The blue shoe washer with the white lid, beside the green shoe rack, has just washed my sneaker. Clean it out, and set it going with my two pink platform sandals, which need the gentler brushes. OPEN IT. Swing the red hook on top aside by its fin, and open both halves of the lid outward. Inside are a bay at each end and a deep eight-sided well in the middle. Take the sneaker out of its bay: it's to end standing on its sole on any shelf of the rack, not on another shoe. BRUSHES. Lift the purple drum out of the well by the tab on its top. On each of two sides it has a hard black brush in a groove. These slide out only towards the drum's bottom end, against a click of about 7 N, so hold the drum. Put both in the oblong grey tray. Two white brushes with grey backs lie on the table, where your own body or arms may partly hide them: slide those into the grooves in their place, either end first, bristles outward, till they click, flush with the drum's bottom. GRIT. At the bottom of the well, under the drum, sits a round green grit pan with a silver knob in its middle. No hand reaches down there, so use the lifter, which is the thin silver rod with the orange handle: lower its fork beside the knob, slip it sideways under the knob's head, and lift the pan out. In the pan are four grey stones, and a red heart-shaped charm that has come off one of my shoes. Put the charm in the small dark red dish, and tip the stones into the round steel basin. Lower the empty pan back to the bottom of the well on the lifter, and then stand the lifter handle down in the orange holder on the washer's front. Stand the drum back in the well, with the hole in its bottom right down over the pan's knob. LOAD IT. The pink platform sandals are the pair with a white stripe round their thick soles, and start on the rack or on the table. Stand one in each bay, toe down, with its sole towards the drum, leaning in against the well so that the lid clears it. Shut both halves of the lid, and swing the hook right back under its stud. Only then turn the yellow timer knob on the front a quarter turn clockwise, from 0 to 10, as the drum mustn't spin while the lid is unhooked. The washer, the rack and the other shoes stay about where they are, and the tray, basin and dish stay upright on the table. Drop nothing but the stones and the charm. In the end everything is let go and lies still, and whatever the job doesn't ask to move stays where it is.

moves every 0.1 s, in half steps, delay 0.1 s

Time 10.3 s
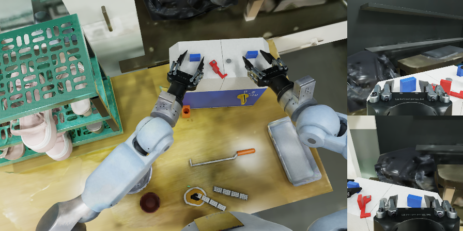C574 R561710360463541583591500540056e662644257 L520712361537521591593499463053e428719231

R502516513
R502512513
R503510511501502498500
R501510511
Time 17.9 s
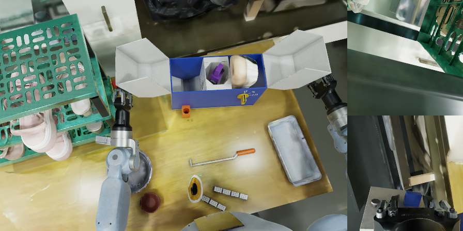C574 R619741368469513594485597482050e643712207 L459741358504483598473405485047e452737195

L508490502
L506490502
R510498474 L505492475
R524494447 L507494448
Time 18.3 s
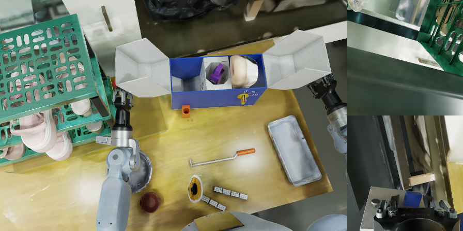C574 R620741366468513594485597482050e643711205 L460741357504483598473405484048e452737193

R532492434 L505498435
R521492456 L505494456
R522492454 L507498456
R525488443 L510500447
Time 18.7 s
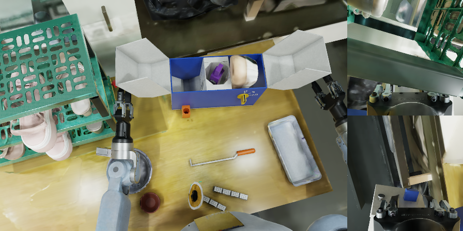C574 R624739355468513594485597482050e643706195 L460741346504482598473405484048e451735184

R532492441 L509508440
R523492457 L509502457
R510494480 L506500464
R502496494 L506498466
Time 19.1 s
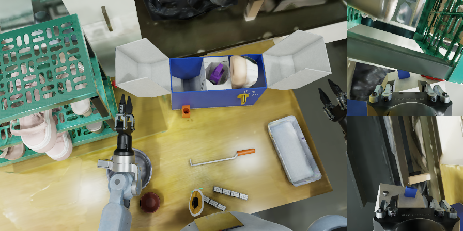C574 R629739346469513594485597481050e642702189 L462743336504482598473405484048e451733176

L507500469
Re512486501 L505498475e512496474
Re514484502 L506496481e513496479
L505496485
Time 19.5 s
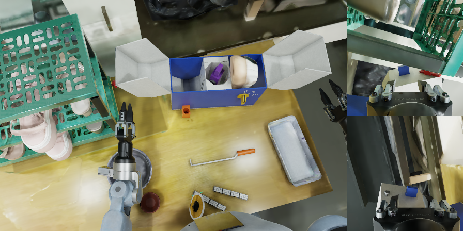C574 R629738346468513594485597482050e643701188 L462745331504483598473405484048e452732171

L506492487
L503494488
L503494488
L503494488
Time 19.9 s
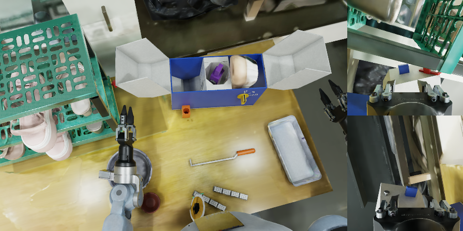C574 R629738346468513594485597482050e644700188 L463745328504483598473405484048e453731169

L503494490
Re510490503 L504492495
Re510490503 L502492499
L502492501
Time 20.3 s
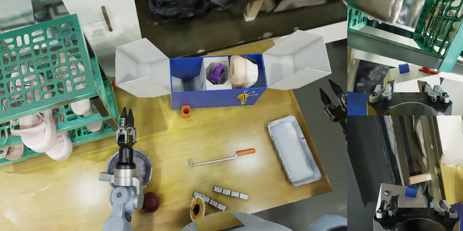C574 R629738346469513594485597482050e644699189 L463746327504483598473405484048e453731168

L502492501
L502492501
L502492501
L502492501
L502492501
L502494501
L502496501
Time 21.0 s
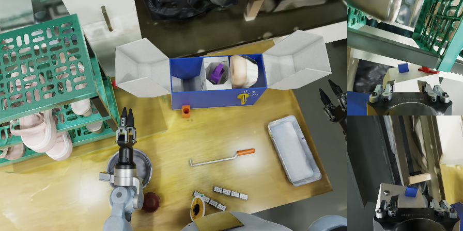C574 R629738346469513594485597482050e645699189 L463745327504482598473405484048e452731168

hold
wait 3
L533478501497514512540
L568458503494526521540
L580442505495532524540
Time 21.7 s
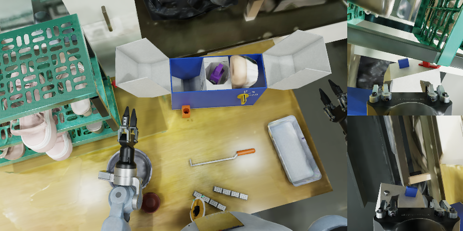C574 R629738346469513594485597482050e645699189 L469741328514486598479403489077e448729168

L586442505496532522527
L582442505495530524515e461488520
L586444507495532524506e465492527
L586438513503528526500
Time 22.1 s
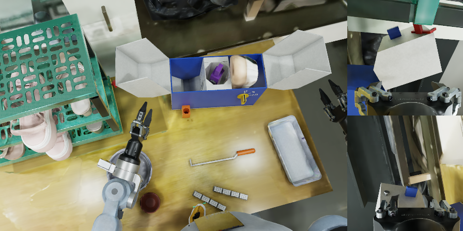C574 R629738346469513594485597482050e645699189 L487731329538495592494400497103e439726172

L591436517508526529500
L587448515508522523500
L570454517509518519500
L566464517507516519500
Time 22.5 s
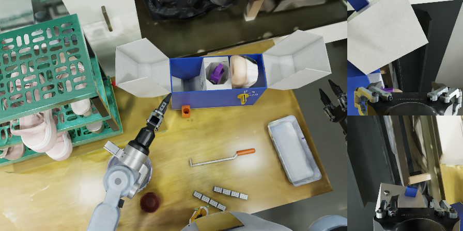C574 R629738346469513594485597482050e645699189 L504721332553499585512401491103e435727182

L538476511505510512500e507512533
L541476510507510512500e509512534
L551476517508512521500
L553470518509512519500
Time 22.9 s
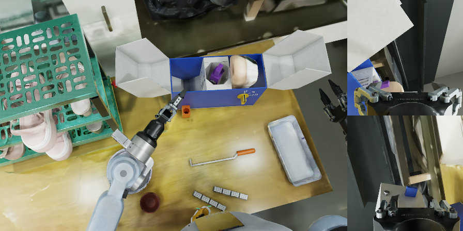C574 R629738346469513594485597482050e645699189 L514716335560502580523404485103e435729191

L555468518509512519500
L563472519510514522500
L555470518509514519500
L554478520509514519500
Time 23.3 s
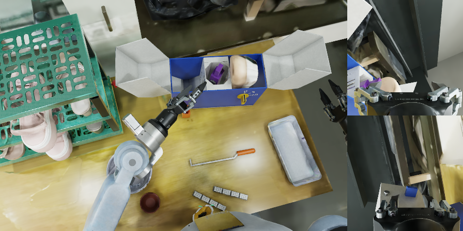C574 R629738346469513594485597482050e645699189 L525709339567506574535409476103e435730205

L559478526512514524500
L552482522509512519500
L546482522510514522500
L550490523512518529500
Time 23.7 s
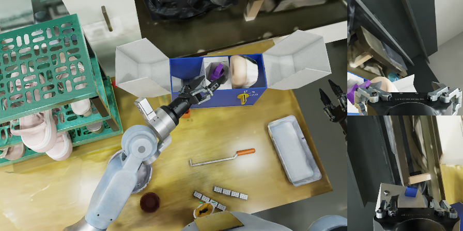C574 R629738346469513594485597482050e645699189 L536706342573512568546418465103e435727220

L550484527514518531500e472448602
L550488529514518531500e469436605
L550492529515518534500
L552492530515520534500
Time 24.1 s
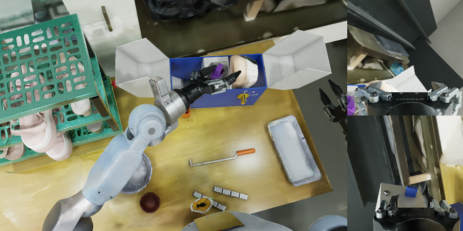C574 R629738346469513594485597482050e645699189 L547703348577523559557435450103e432717238

L544496528514522531500e490426591
L529502527514520529500e480414582
L517516526514522531500
L516520524512522531500
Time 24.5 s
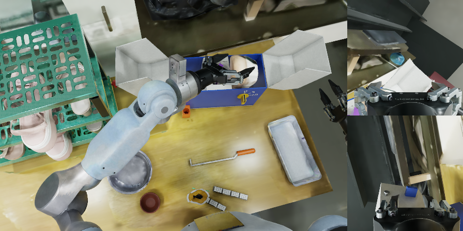C574 R629738346469513594485597482050e645699189 L555703351581534549559454434103e431703255

L510522524512522529500e491412560
L505524518513524527500e488402555
L486538521513526527500
L480544519513528525500
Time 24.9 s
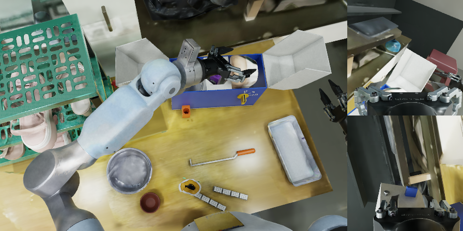C574 R629738346469513594485597482050e645699189 L557707353581545537552472419103e430687265

L476548518512528524500
L476546516512528522500e506416535
L483528514507514512500e501432523
L480530513506512514500
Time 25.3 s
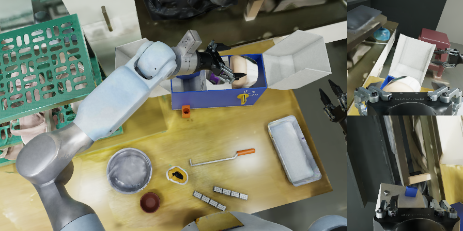C574 R629738346469513594485597482050e645699189 L554715355580553526539485409103e431674271

L484530506508518515500
L482528511508516515500
L489516509504508507500
L491514508503506505500e509472511
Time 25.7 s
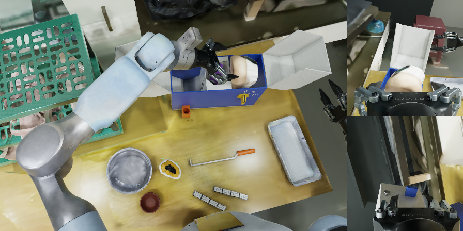C574 R629738346469513594485597482050e645699189 L552719356578559520530492405103e433668274

L493518504504508507500e511470512
L490516505503508509500
L493512504505508506500
L492512506505508506500
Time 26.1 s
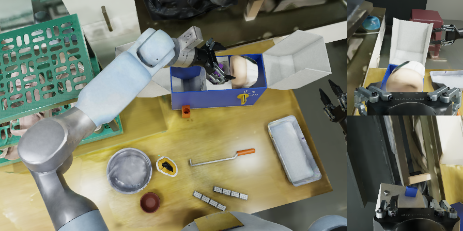C574 R629738346469513594485597482050e645699189 L551722356577562516524496403103e435664276

L492514506502506507500
L494512507503506505500
L494508505
L494506505
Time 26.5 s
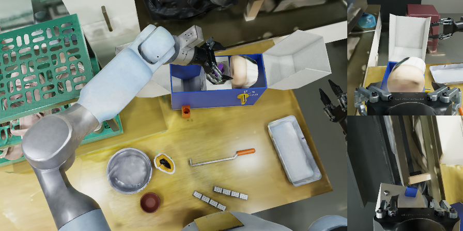C574 R629738346469513594485597482050e645699189 L550724356576564514520498402103e437663277

L499502502
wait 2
L522522502500502500500
L543540504
L548548500499502502500
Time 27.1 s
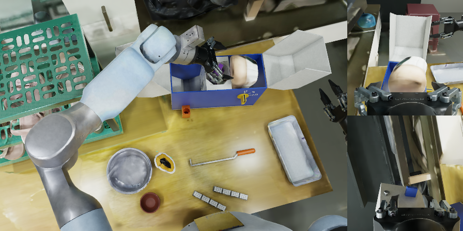C574 R629738346469513594485597482050e645699189 L554727357576564513518499402103e439664278

L527530502
L519522506
L520522510
L524526505
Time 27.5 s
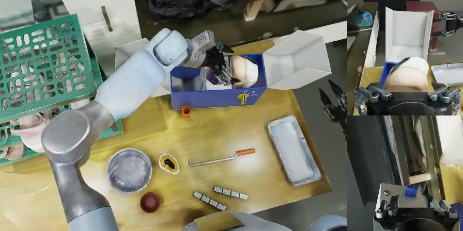C574 R629738346469513594485597482050e645699189 L560733357575564513518499402103e445667281

L518520503e518524503
L511516505e512524501
L513510504
L512508503
